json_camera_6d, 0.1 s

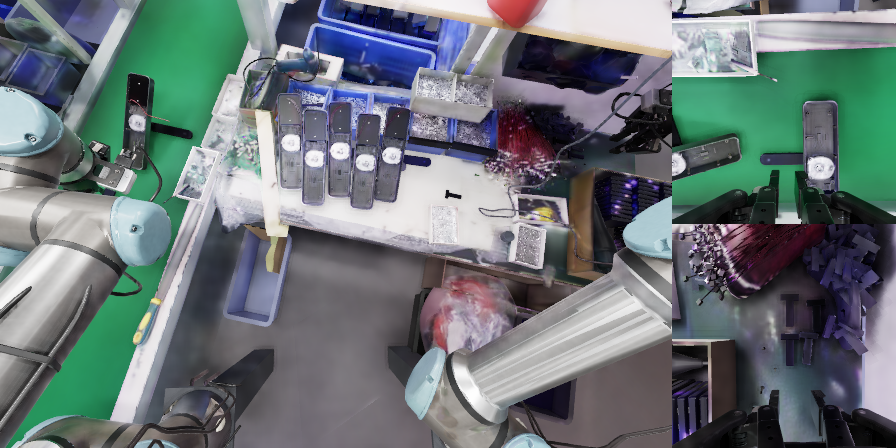R 742 -211 753, -3 24 97, 21 -95 24, 32. L -489 -83 588, -43 10 90, -28 93 -23, 17. Camera 746, 2 -24 -97
{"right": {"position": [0.742, -0.211, 0.753], "rotation": [-0.977, -0.213, 0.028, 0.213, -0.947, 0.242], "gripper": 0.032}, "left": {"position": [-0.489, -0.083, 0.588], "rotation": [0.860, 0.348, 0.374, -0.276, 0.932, -0.234], "gripper": 0.017}}

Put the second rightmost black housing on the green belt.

{"right": {"position": [0.742, -0.211, 0.753], "rotation": [-0.977, -0.212, 0.027, 0.213, -0.947, 0.242], "gripper": 0.033}, "left": {"position": [-0.379, -0.080, 0.570], "rotation": [0.779, 0.536, 0.325, -0.491, 0.844, -0.216], "gripper": 0.017}}
